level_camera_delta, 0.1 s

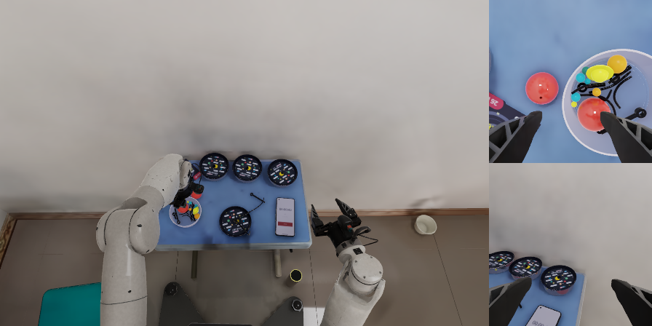R 280 952 388, -24 27 93, 97 -1 26, 82. L -202 1135 497, 3 100 6, -22 6 -97, 61. Camera 1197, 2 87 50, 100 -2 0

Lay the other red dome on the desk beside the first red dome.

L493500490498518502501
